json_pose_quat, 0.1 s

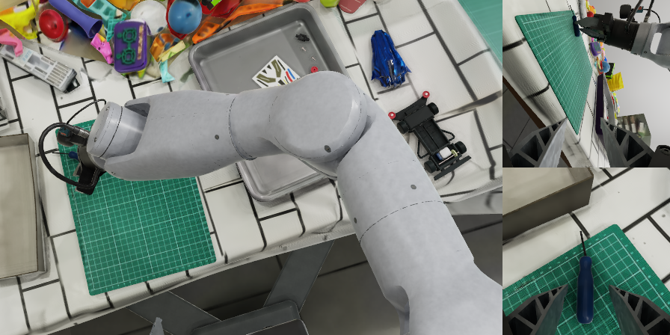R 440 171 24, 27 39 -88, 82 -57 0, 38. L 127 119 65, 92 -32 -24, 14 -31 94, 32. Camera 95 -18 1105, 22 -7 -97, -29 -96 0
{"right": {"position": [0.440, 0.171, 0.024], "rotation": [0.114, -0.859, -0.450, -0.216], "gripper": 0.038}, "left": {"position": [0.127, 0.119, 0.065], "rotation": [0.452, 0.695, 0.373, 0.417], "gripper": 0.032}}

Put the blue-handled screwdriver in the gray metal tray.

{"right": {"position": [0.440, 0.174, 0.013], "rotation": [0.112, -0.858, -0.454, -0.214], "gripper": 0.000}, "left": {"gripper": 0.031}}
